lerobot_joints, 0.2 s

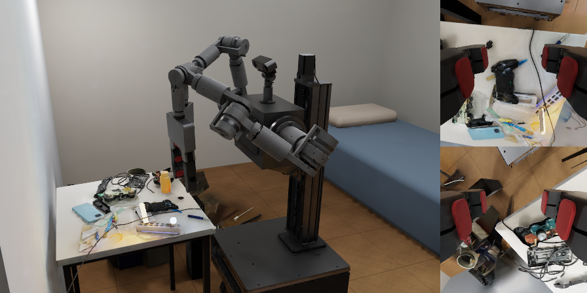R joints 72 104 -61 -91 3 -67 62, 375 -286 77, 0 0 -100, 53 85 0, 106. L joints -37 116 23 -20 -145 108 122, 464 48 127, -7 -9 -99, -11 99 -8, 106. Torso joints 348. Base. Camera 842 1599 861, -31 -89 -34, -95 33 0
{"right_j1.pos": 71.6, "right_j2.pos": 103.8, "right_j3.pos": -60.8, "right_j4.pos": -91.0, "right_j5.pos": 2.7, "right_j6.pos": -66.6, "right_j7.pos": 62.4, "right_grip.pos": 100, "left_j1.pos": -37.5, "left_j2.pos": 115.7, "left_j3.pos": 23.0, "left_j4.pos": -19.7, "left_j5.pos": -145.0, "left_j6.pos": 107.8, "left_j7.pos": 122.3, "left_grip.pos": 100, "t1.pos": 347.8, "forward.pos": 0.0, "left.pos": 0.0, "turn_left.pos": 0.0}

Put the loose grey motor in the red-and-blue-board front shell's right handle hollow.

{"right_j1.pos": 71.6, "right_j2.pos": 103.8, "right_j3.pos": -60.8, "right_j4.pos": -91.0, "right_j5.pos": 2.7, "right_j6.pos": -66.6, "right_j7.pos": 62.4, "right_grip.pos": 100, "left_j1.pos": -37.5, "left_j2.pos": 115.7, "left_j3.pos": 23.0, "left_j4.pos": -19.7, "left_j5.pos": -145.0, "left_j6.pos": 107.8, "left_j7.pos": 122.3, "left_grip.pos": 100, "t1.pos": 347.8, "forward.pos": 10.6, "left.pos": 1.9, "turn_left.pos": 0.0}
